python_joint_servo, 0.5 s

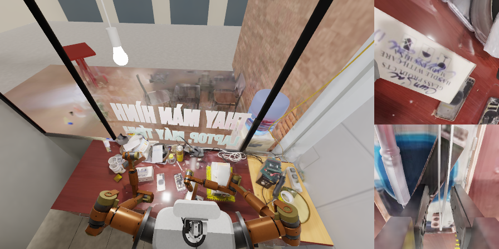R joints 149 -106 -146 -70 47 115 5, 246 -30 24, -7 -25 -97, 96 -26 0, 14. L joints 51 105 -105 -118 14 135 -36, 422 451 209, 26 -2 -97, 61 -77 18, 84. Camera -105 32 1312, 67 3 -74, 5 -100 1
right.servo_j([2.593, -1.853, -2.554, -1.216, 0.813, 2.012, 0.096])
right.gripper.move(0.014)
left.servo_j([0.892, 1.840, -1.833, -2.052, 0.244, 2.364, -0.633])
left.gripper.move(0.084)

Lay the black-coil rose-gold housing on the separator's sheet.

right.servo_j([2.559, -1.694, -2.372, -1.579, 0.874, 2.236, 0.286])
left.gripper.move(0.083)
